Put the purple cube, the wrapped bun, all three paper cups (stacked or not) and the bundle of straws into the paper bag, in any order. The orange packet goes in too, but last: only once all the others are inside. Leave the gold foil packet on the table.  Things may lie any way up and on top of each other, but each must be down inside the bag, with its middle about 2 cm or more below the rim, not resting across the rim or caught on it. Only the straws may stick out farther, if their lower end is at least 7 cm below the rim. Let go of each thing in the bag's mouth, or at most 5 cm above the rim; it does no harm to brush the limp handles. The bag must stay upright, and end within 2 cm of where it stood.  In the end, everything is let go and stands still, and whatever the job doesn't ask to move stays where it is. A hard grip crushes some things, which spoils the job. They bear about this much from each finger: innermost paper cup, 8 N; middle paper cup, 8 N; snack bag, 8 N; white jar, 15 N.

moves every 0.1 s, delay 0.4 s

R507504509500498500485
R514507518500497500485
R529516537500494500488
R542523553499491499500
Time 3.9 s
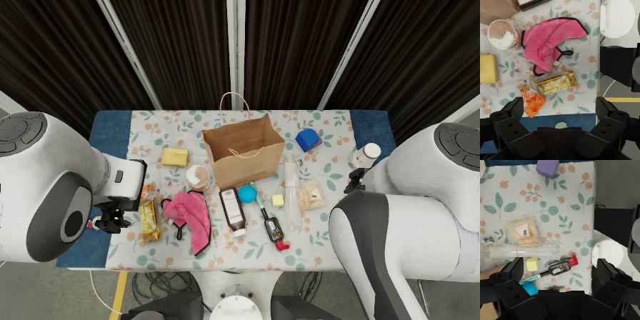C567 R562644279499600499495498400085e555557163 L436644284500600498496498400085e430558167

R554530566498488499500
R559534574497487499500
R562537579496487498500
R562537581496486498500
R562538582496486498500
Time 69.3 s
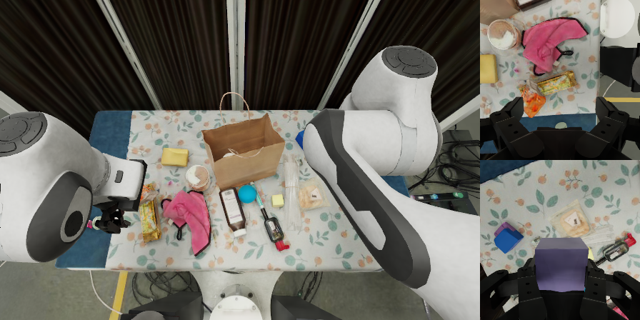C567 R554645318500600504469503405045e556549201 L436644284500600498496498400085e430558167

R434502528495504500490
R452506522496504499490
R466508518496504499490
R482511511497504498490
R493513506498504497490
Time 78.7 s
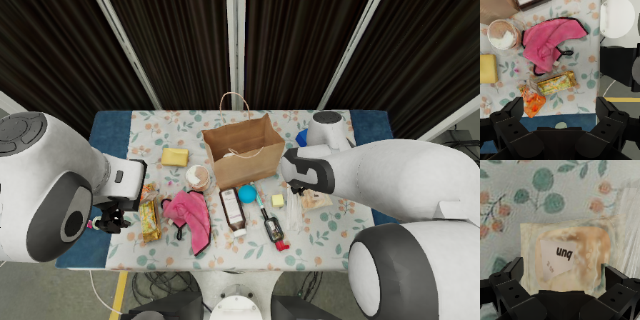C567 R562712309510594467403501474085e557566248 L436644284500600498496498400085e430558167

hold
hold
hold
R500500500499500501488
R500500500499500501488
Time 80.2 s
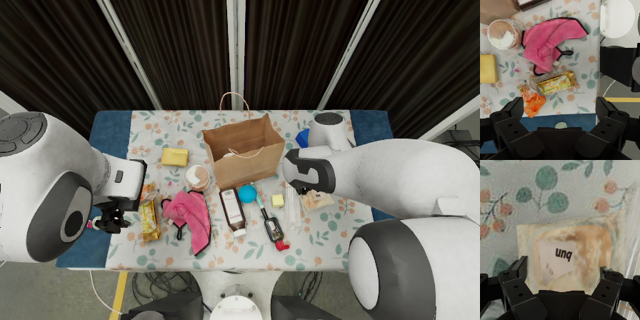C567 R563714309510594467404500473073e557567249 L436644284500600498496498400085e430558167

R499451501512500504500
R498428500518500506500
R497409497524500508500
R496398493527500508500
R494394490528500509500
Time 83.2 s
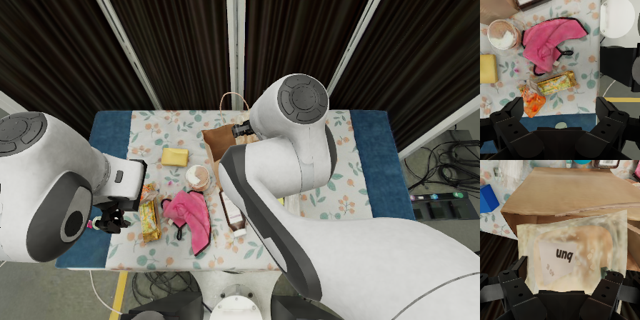C567 R510643335486591540405499469073e550550205 L436644284500600498496498400085e430558167

R501494501504502500500
R501494501504502500500
R502495499503502500500
R502497497
R503498496
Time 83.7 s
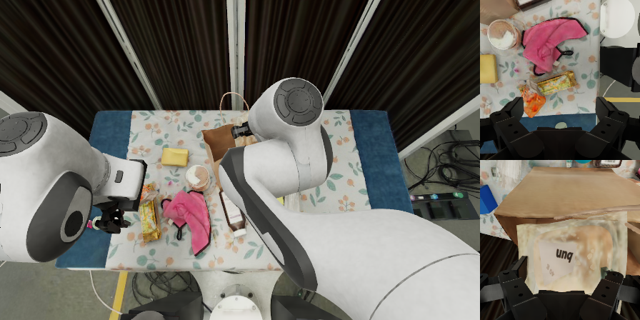C567 R509646336486591540405499469073e550550207 L436644284500600498496498400085e430558167

R503499496
R502499496
R501499498
hold
hold
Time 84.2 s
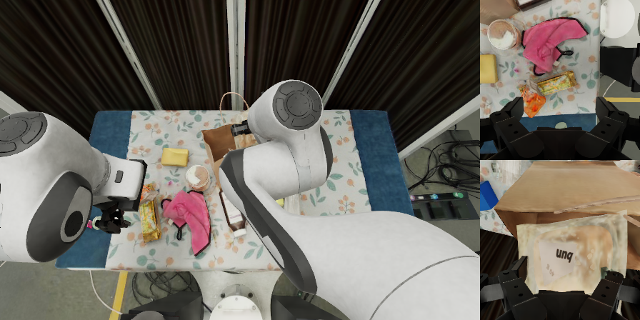C567 R509645337487589543404500471073e550550207 L436644284500600498496498400085e430558167

hold
hold
R499501501500500500512
R499501501500500500512
R499501501500500500509
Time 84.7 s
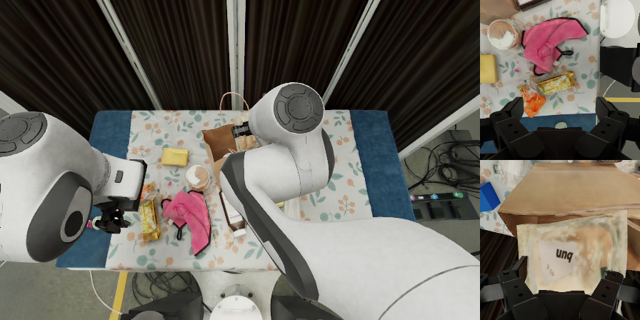C567 R510644336487589543404500471073e550550206 L436644284500600498496498400085e430558167

hold
hold
hold
hold
hold
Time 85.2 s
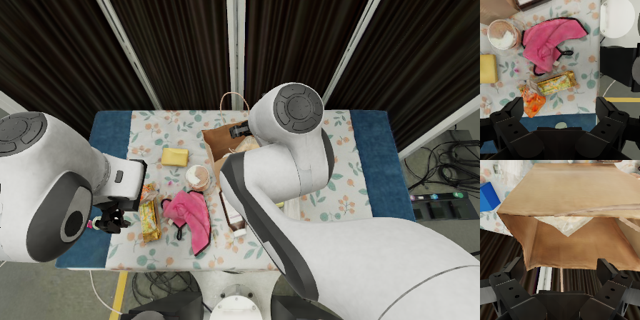C567 R510644336487589543404501471085e550550206 L436644284500600498496498400085e430558167

hold
hold
R503493498498501500500
R507485495496503500500
R524483481492506500500
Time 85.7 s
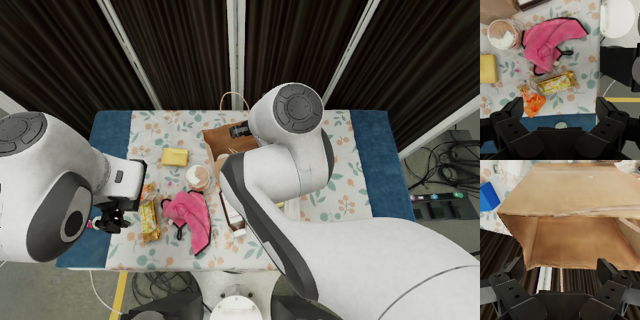C567 R510644336487589544404501471085e550550205 L436644284500600498496498400085e430558167

R539482467488508499500
R556486450484511499500
R566490438482513499500
R563502427482514500483
R556512421482513501483
R537522425484512501486
R522527431486510502495
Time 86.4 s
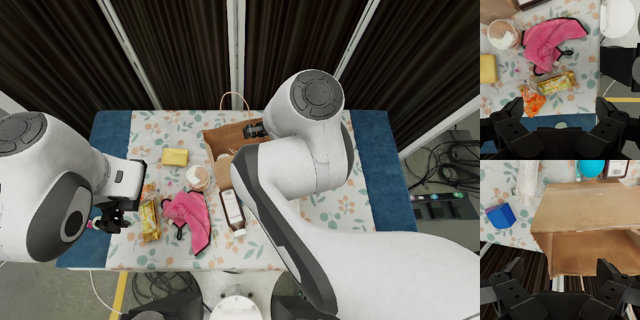C567 R521641330494594535402501480085e551550199 L436644284500600498496498400085e430558167

R510541438486510502500
R505553443485511502500
R502569454487509502500
R500581463490507503500
R497587478495504503500
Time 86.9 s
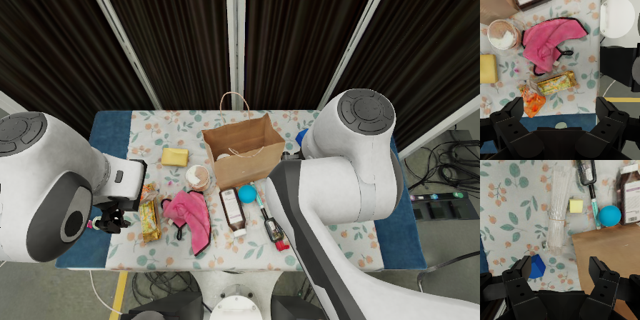C567 R541648308501599517400502496068e552550186 L436644284500600498496498400085e430558167

R496589486497502504500
R495578493497502503500
R495567497497501503500
R496547501498501502500
R497531503
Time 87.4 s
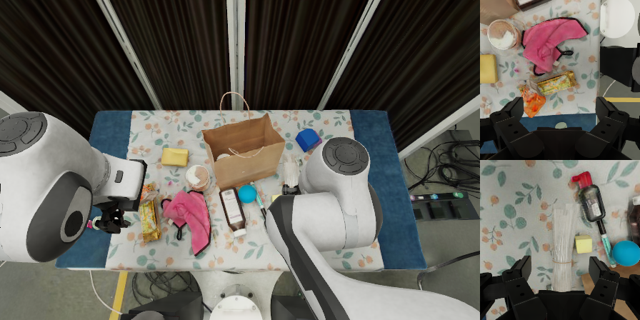C567 R543674294503600506400503504068e551550191 L436644284500600498496498400085e430558167

R498517503
R499507503
R499501503
R499499503
R500499503
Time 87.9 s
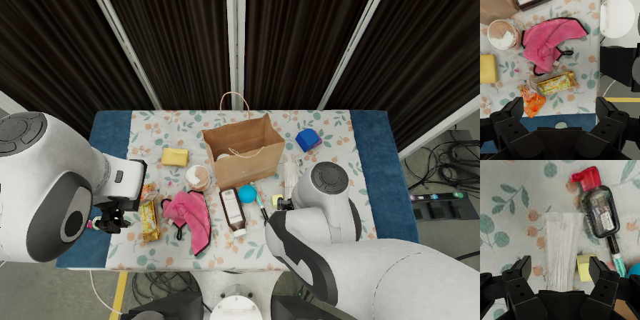C567 R542695292501600504400501505068e552550210 L436644284500600498496498400085e430558167

R500499503
R500499503
hold
hold
hold
hold
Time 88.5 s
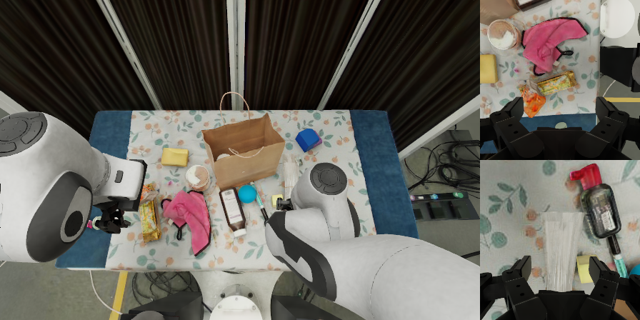C567 R542696293500600504400500505068e552550212 L436644284500600498496498400085e430558167

hold
hold
hold
hold
hold
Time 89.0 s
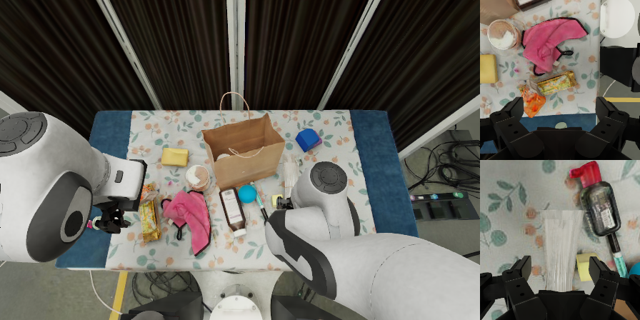C567 R542696293500600504400500505068e552551212 L436644284500600498496498400085e430558167

R500510498
R499520497500502500500
R498528497
R497533500
R497535501
R497535503
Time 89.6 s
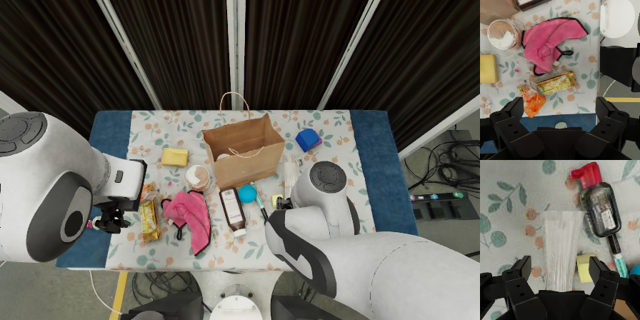C567 R542697293501600503400501505068e553551214 L436644284500600498496498400085e430558167

R498530504
R499525506
R498516506502501502460
R496509506502500501460e495505512
R495503505503500501460e494502505
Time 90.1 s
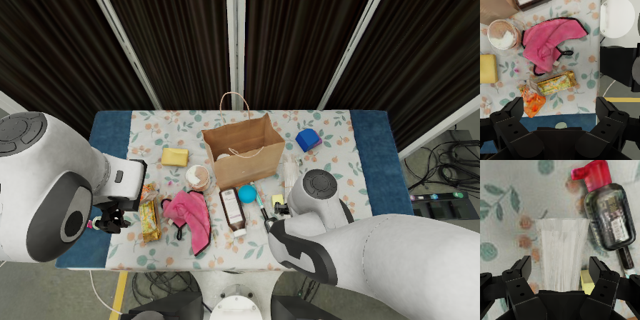C567 R542707291502600502400502506068e554554224 L436644284500600498496498400085e430558167

R495500504503500501460
R495501503503500502460
R496501503503501502460
R497501502502500502460
R498501500
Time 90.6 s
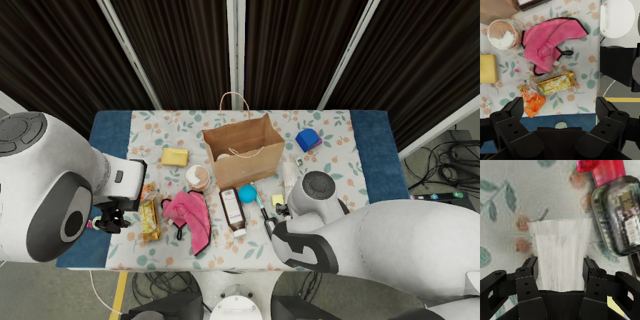C567 R543712292502600501400502507048e555556231 L436644284500600498496498400085e430558167

R499501498
R500501497
R500501497
R500489497
R500476497
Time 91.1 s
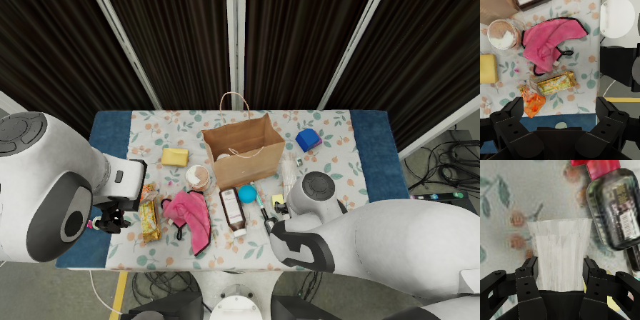C567 R542712293500600503400500508048e555556231 L436644284500600498496498400085e430558167

R501456497
R504437497
R511414497
R516399496
R521391497495495496490
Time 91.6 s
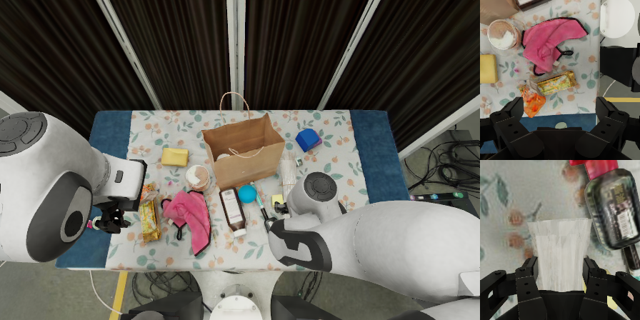C567 R541711293499600504400498507048e554556228 L436644284500600498496498400085e430558167

R523388497490490496490
R526390500485485496490
R528393503482483495490
R531397506480481494490
R534400508479481493490
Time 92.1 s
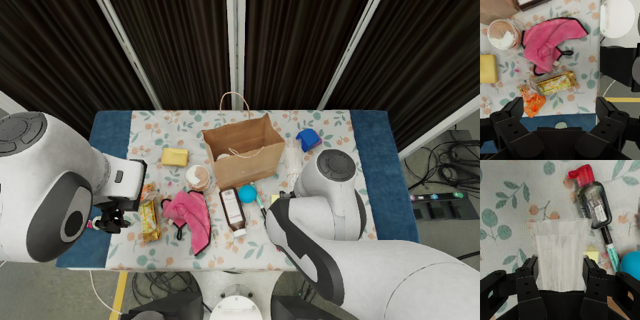C567 R543684295499600501400499504048e553550204 L436644284500600498496498400085e430558167

R533401511478481492490 L493508506500503500500
R533402514477481492490 L487515513500505500500
R524412522479479490490 L473533526501510500500
R517422529481478489490 L460548536500514500500
R506437536484470485490 L452565541499518500500
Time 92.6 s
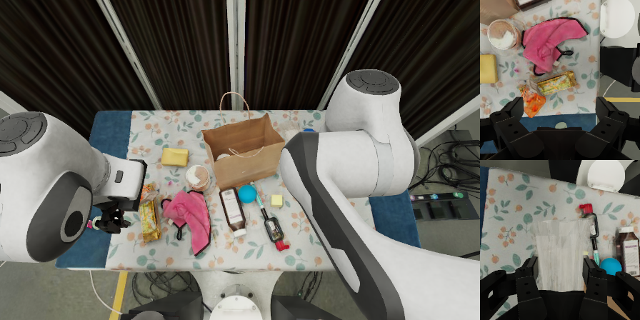C567 R549647296503598482402499480048e553549193 L436644284500600498496498400085e430557168

R496447540487462482490 L450575543498519501500
R488455543489456480490 L456581539498514501500
R484459543491454479490 L463583533497509502500
R483460543492453479490 L474575524497506502500
R485459543492454480490 L482565517498504502500
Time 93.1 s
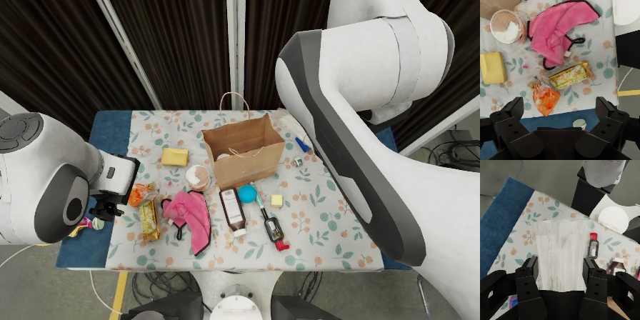C567 R552621305520593468414500449048e553550207 L426655293501600502482502402085e428553179

R486458543493454480490 L489547512498503501500
R487457544494455480490 L493531509
R485461546495454481490 L496517507
R483465548496454482490 L497508507
R483481539499466482490 L498503506
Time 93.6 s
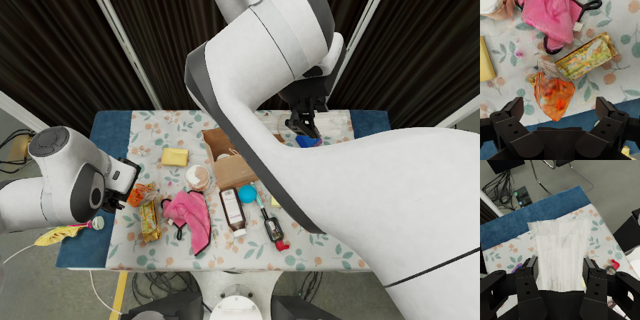C567 R541613321555582485465506407048e548553220 L416682302500600500473500404085e427549206

R485496530501478482490 L498502505
R490515516504489481490 L498503504
R493526508506496481490 L498503504
R496532502508500482490 L498503503
R497533499510502483490 L499503503
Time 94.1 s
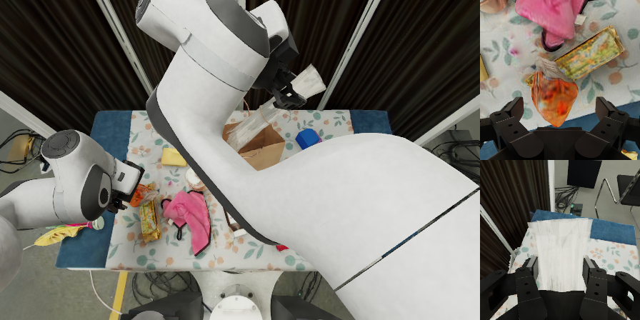C567 R530608337568571516523500403048e545554224 L415687303499600499472499404085e428550214

R499529498511503483490 L500502502
R500523498512503484490 L501501501
R503510499511504486490
R506498500510504489490
R509484501510504491490
